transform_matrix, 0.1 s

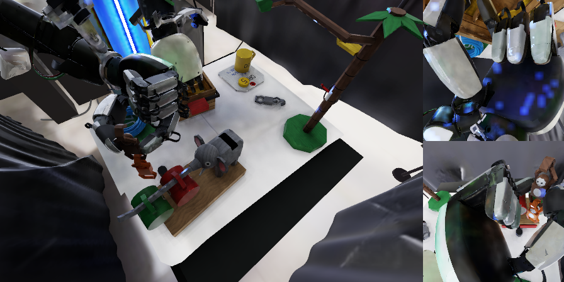R 501 -187 176, 78 -60 -17, -61 -79 5, 19, tips 15 94 76, 16 48 80, 15 73 13, 34 72 4, 50 73 -9. L 294 -12 62, -51 -27 -82, 86 -14 -49, 22, tips 36 -99 66, 34 -50 68, 19 -73 9, 32 -72 -5, 47 -70 -19. Camera 668 -182 402, -41 33 -85, 60 80 2
right matrix: 0.166 -0.607 0.777 0.501 -0.071 -0.793 -0.605 -0.187 0.984 0.045 -0.175 0.176; gripper: 0.019; thumb: 0.015 0.094 0.076; index: 0.016 0.048 0.080; middle: 0.015 0.073 0.013; ring: 0.034 0.072 0.004; little: 0.050 0.073 -0.009
left matrix: -0.019 0.861 -0.508 0.294 0.953 -0.138 -0.269 -0.012 -0.301 -0.490 -0.818 0.062; gripper: 0.022; thumb: 0.036 -0.099 0.066; index: 0.034 -0.050 0.068; middle: 0.019 -0.073 0.009; ring: 0.032 -0.072 -0.005; little: 0.047 -0.070 -0.019

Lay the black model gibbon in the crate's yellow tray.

right matrix: 0.165 -0.608 0.777 0.501 -0.070 -0.793 -0.606 -0.187 0.984 0.046 -0.174 0.176; gripper: 0.000
left matrix: -0.019 0.859 -0.511 0.295 0.954 -0.138 -0.267 -0.011 -0.300 -0.493 -0.817 0.076; gripper: 0.027
